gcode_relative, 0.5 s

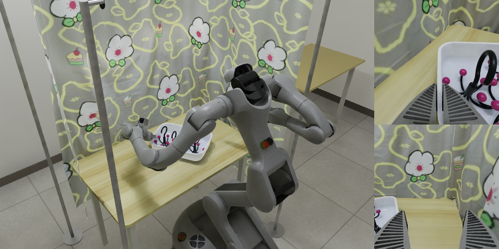R 342 -265 222, 93 0 -36, 1 -100 4, 119. L 570 110 62, 33 -71 -63, -88 -47 7, 11. Camera -831 1020 1286, 63 -53 -56, -64 -76 0

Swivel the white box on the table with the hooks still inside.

T2 G91 G1 X-1.4 Y3.8 Z0.1 A0.1 B0.0 C1.8 S0.0
